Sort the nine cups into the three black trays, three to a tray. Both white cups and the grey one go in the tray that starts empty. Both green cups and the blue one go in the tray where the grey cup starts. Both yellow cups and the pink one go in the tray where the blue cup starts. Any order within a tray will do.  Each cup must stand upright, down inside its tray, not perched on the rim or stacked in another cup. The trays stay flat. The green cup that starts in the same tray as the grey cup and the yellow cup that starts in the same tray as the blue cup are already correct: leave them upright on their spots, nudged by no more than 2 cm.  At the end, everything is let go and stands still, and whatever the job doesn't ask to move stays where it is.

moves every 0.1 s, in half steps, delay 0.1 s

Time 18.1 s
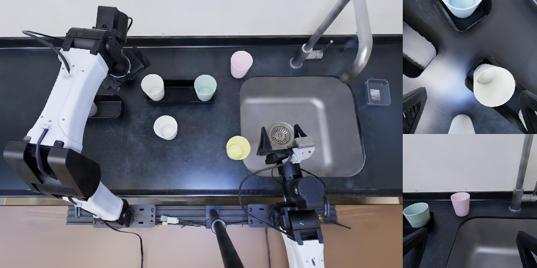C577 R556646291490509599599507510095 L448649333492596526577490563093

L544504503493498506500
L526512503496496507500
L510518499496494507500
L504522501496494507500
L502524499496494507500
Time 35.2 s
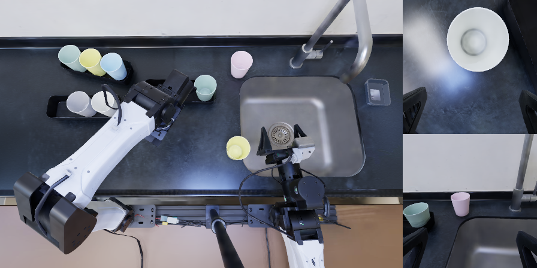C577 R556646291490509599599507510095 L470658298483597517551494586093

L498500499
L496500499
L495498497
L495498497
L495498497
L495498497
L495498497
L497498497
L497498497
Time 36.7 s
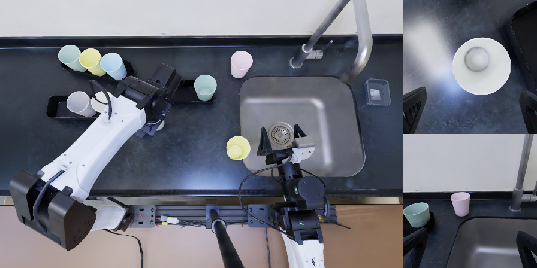C577 R556646291490509599599507510095 L461659302479596515550497587093

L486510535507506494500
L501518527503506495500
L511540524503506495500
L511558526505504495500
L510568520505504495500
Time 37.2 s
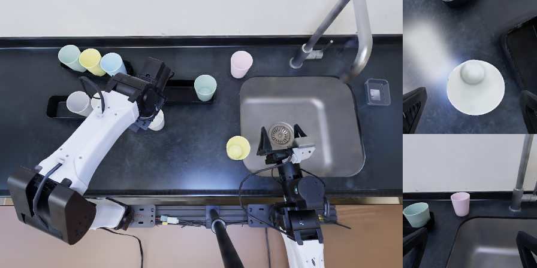C577 R556646291490509599599507510095 L458661306479596517550496587093

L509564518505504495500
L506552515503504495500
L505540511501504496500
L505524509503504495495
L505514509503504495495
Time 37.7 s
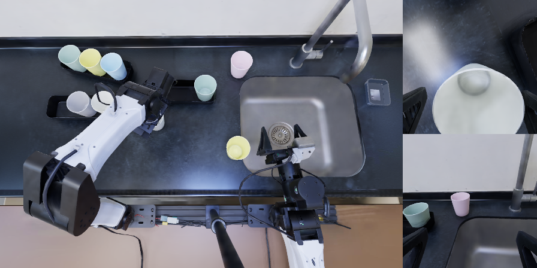C577 R556646291490509599599507510095 L458672306479596516550497587092

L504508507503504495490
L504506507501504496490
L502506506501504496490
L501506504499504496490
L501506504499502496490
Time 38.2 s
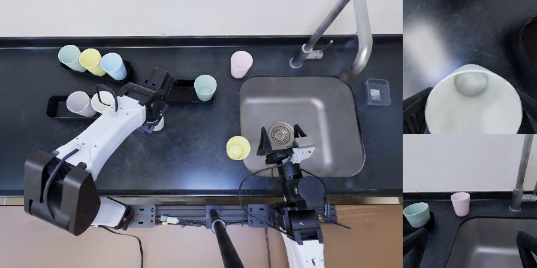C577 R556646291490509599599507510095 L458673307479596517550495586076

L501506504499502496490
L501506504499502496495
L501506504499502496495
L499476496497502497495
L497448488495504497505
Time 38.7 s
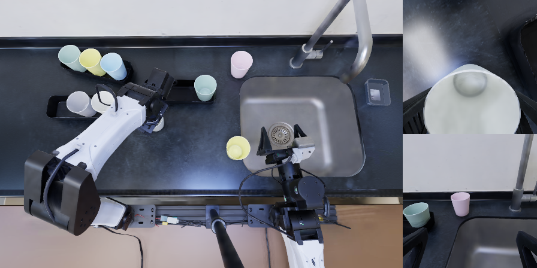C577 R556646291490509599599507510095 L458673307479596517550495586074

L490406486495504497500
L489370489499504496500
L471354491503504495500
L454354490503504495500
L437382488501504496500
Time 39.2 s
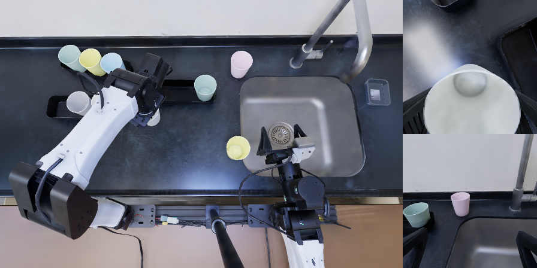C577 R556646291490509599599507510095 L456657309479596518550495586074

L431406491499506496500
L430430492499508496500
L431438496503508495500
L430448500505508495500
L429454506505508495500
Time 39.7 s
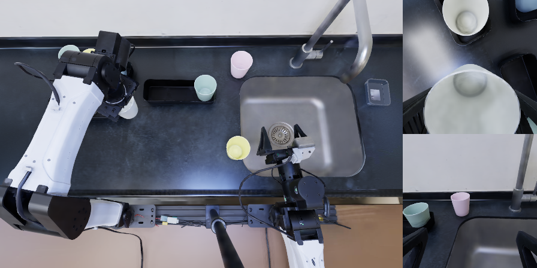C577 R556646291490509599599507510095 L440645310479596516548496588074

L427464515507510496500
L430474525507510496500
L428480525507510496500
L426480534512508497500
L424482533510508497500
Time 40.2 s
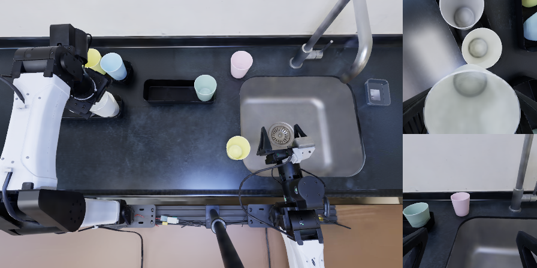C577 R556646291490509599599507510095 L423642311479597514546497589074

L424482535510508497500
L422482535512508497500
L422482535512508497500
L423482531510508497500
L423482531510508497500
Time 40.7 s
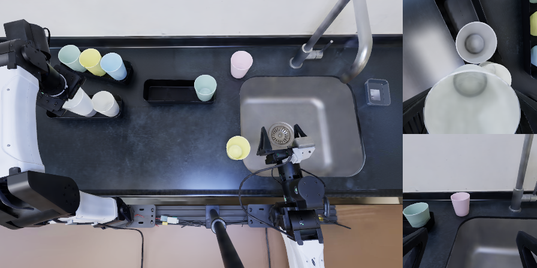C577 R556646291490509599599507510095 L406642313479597513544497590074

L426486524505508497500
L426488518503508497500
L426488518503508497500
L426488516505508497500
L428490519505506497500
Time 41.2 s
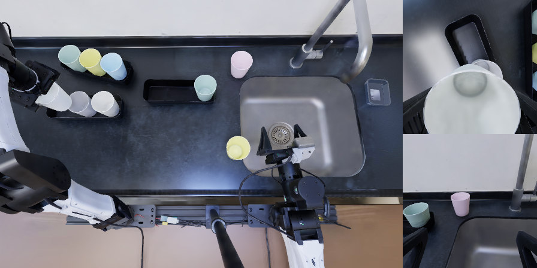C577 R556646291490509599599507510095 L389642316479597513543497590074

L435492521507504496500
L450494522507506496500
L470506520505506497500
L482512519505506497500
L489514522506506498500
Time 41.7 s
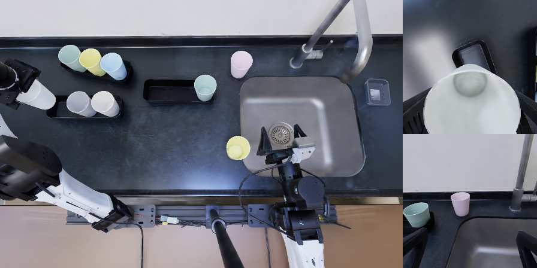C577 R556646291490509599599507510095 L377644318479597513541497591074

L489514522508506498500
L487514522508504498500
L485516523508504500500
L487520520508504498500
L487520520508504498500
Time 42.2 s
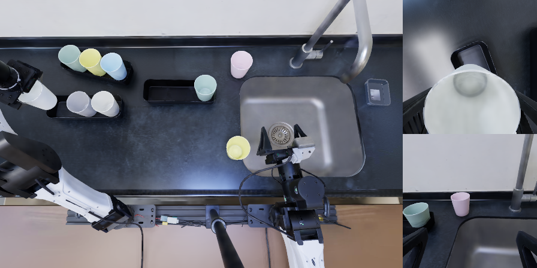C577 R556646291490509599599507510095 L376646319480597512542498591074

L487518520508504498500
L489512520508504498500
L493508519508504498500
L494506516508504498500
L494504516508504500500
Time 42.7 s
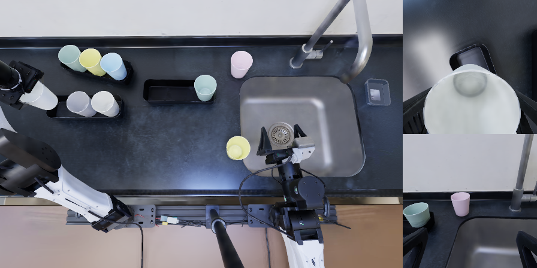C577 R556646291490509599599507510095 L375648319480597512542498591074

L494504516508502500500
L493504514508502498500
L495500514508504498500
L495500514508504498500
L495500514508502498500
L495500514508502498500
L495500514508502498500
L495500514508502498500
L495500514508502498500
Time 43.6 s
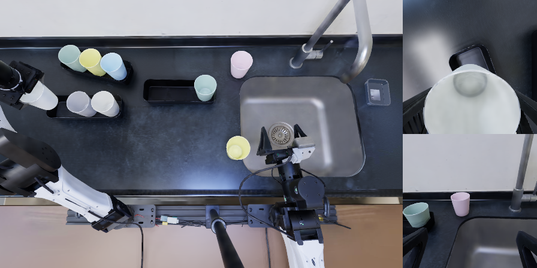C577 R556646291490509599599507510095 L375649320480597512542497591074

L495500514506502500500
L495500512
L498500509
L500502506
L499500504
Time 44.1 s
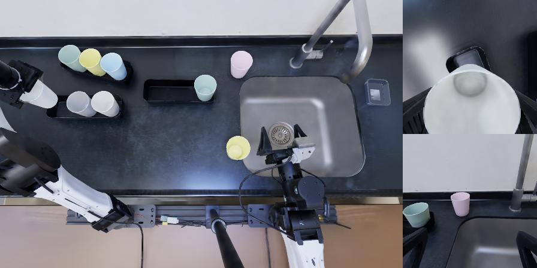C577 R556646291490509599599507510095 L374649321480597514542495591074

hold
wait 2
L497518511504502501500
L493536519507502504500
L494562516507502504500
L495568514507502504500
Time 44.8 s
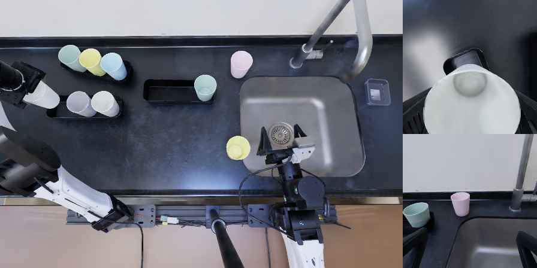C577 R556646291490509599599507510095 L374654322481597515543495590074

L495560514508502506500
L494548516510502506500
L495538514510502506500
L499534511507502504500
L500526506505500503500
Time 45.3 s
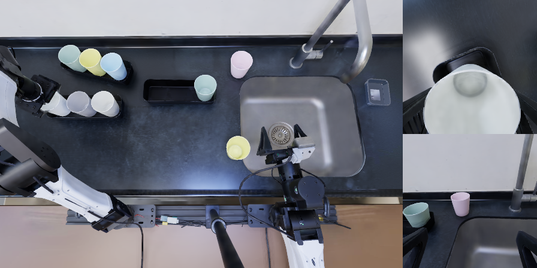C577 R556646291490509599599507510095 L374669321482597514543495590074

L502518506
L502510506502500501520
L503504503502500501520
L504502501500500500513
L506502498
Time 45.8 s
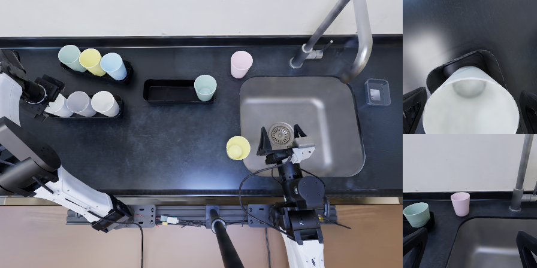C577 R556646291490509599599507510095 L374673321481597515543494590093

L504500501
L504500501
L508470492
L512440484498502499500
L513398480
L509358481501500502500
L506356507506498507500
